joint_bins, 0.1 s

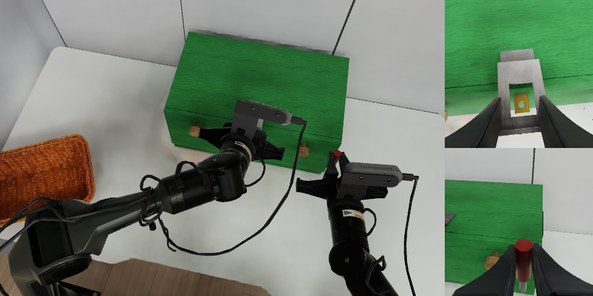R joints 27 69 -34 55 -23 -48, 362 -208 275, 95 11 -29, 12 -99 0, 15. L joints -54 109 -97 47 56 -66, 395 -24 267, 74 -7 -67, -11 -99 -1, 33. Camera 12 -48 990, 42 8 -91, 20 -98 0

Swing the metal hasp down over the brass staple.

128 128 128 128 128 128 0 125 129 137 137 126 113 87
